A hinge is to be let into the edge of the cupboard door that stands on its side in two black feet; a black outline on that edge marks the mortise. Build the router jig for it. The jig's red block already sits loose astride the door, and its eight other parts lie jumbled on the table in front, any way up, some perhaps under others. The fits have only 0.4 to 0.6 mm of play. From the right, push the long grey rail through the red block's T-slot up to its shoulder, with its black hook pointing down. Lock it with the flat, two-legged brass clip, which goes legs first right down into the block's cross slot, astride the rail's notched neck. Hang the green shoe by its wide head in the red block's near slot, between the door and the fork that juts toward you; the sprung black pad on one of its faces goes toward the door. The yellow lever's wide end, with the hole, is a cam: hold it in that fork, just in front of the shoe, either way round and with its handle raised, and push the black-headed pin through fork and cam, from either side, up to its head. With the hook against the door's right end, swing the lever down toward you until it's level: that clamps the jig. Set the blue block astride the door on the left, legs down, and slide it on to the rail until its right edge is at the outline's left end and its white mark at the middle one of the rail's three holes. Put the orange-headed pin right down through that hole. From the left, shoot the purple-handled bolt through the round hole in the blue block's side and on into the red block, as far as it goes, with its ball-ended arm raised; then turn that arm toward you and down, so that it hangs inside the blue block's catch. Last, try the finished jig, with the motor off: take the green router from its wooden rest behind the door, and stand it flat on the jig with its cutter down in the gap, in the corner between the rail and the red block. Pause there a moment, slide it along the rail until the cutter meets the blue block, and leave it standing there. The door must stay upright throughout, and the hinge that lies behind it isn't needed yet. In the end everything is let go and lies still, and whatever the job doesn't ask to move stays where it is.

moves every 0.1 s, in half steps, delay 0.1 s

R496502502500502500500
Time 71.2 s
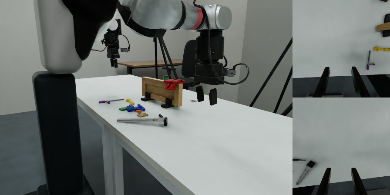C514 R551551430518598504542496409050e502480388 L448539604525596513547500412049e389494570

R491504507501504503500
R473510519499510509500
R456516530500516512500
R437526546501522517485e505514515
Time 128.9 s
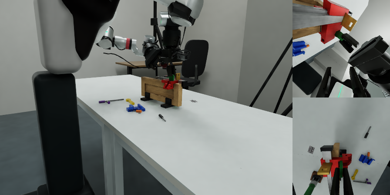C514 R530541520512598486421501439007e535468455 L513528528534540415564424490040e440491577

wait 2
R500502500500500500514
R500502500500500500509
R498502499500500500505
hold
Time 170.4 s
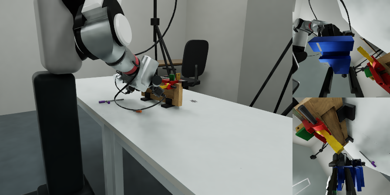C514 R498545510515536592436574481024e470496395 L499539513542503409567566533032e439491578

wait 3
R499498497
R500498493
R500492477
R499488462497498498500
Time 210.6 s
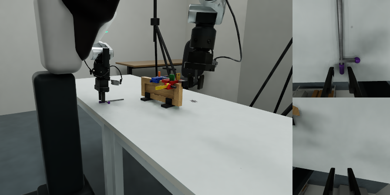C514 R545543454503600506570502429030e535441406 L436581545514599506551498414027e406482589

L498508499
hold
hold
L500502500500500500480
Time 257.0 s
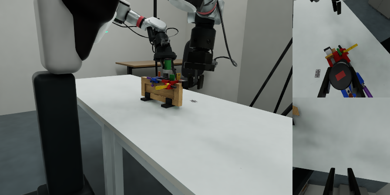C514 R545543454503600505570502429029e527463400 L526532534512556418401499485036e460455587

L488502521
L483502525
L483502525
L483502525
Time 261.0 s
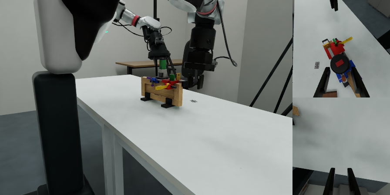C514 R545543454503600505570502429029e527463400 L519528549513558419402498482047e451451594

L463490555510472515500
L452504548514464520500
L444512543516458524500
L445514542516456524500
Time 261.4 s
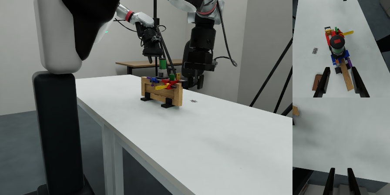C514 R545543454503600505570502429029e527463400 L510528559524567430411487456047e442442599

L443516540516456524500
L445518542516456524500
L446516540516456524500e463478508
L444516539516456524500e463486508
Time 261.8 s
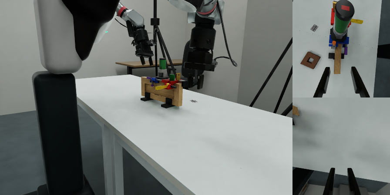C514 R545543454503600505570502429030e527463400 L498532567532580449435479427047e435434601

L442516538515456525500
L443518540515456525500
L446516540516456524500
L441516539517456526500e476506504
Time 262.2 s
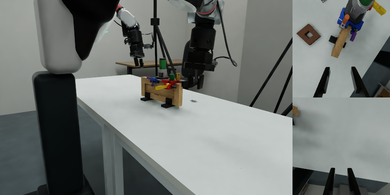C514 R545543454503600505570502429030e527463400 L486536575530590469468479408047e430432602

L441516539517458526500e475516506
L442520538515456525500
L442520538515456525500
L442518538516456524500
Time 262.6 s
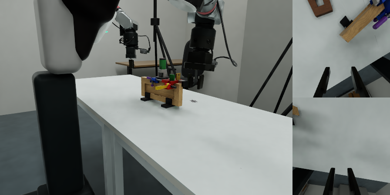C514 R545543454503600505570502429030e527463400 L474540584518598489504488401047e427433603

L451514531514464520500e488520504
L461512526510472518500e486526503
L475510518505480510500
L487506511502490504500
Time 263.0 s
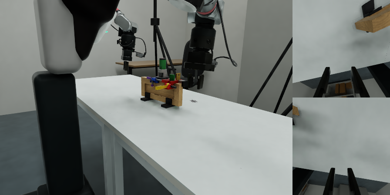C514 R545543454503600505570502429030e527463400 L466543589507600499527497404047e426436603

L495502504
L498500503
hold
hold
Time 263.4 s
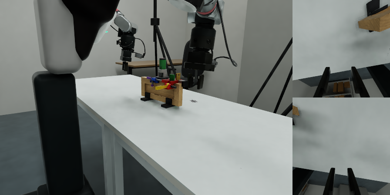C514 R545543454503600505570502429030e527463400 L465543589507600500528498404047e426436603

hold
hold
hold
hold
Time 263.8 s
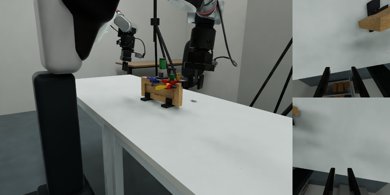C514 R545543454503600505570502429030e527463400 L465543589507600500528498404047e426436603

hold
hold
hold
hold
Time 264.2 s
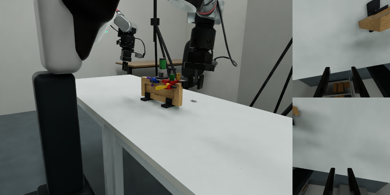C514 R545543454503600505570502429030e527463400 L465543589507600500528498404047e426436603

hold
hold
hold
hold
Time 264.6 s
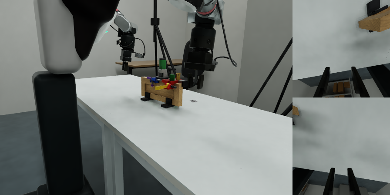C514 R545543454503600505570502429030e527463400 L465543589507600500528498404047e426436603

done
